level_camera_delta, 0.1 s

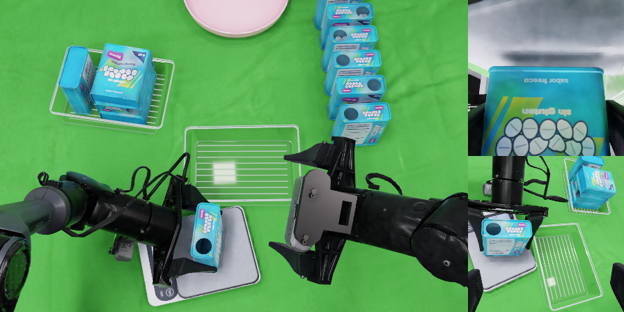R 62 678 225, -65 67 37, 18 -33 93, 99. L -38 877 225, 78 61 -10, 12 2 99, 81. Camera 948, 0 92 39, 100 0 0

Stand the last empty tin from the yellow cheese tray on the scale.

R500500500500500500501 L501513502501500504494
